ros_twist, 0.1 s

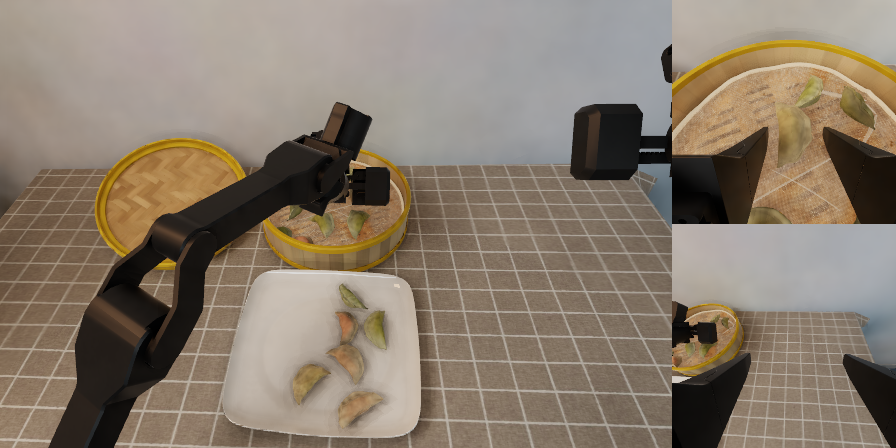R 353 -299 293, 79 1 -62, -1 -100 -2, 86. L 567 7 58, 71 -6 -70, -7 -100 1, 51. Camera 10 -8 545, 69 2 -72, 0 -100 -3

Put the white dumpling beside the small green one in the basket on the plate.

right_twist: {linear: {x: 0.000, y: 0.000, z: 0.000}, angular: {x: 0.00, y: 0.00, z: 0.00}}
right_gripper: {position: 0.086}
left_twist: {linear: {x: 0.009, y: -0.002, z: -0.008}, angular: {x: 0.00, y: 0.00, z: 0.00}}
left_gripper: {position: 0.051}
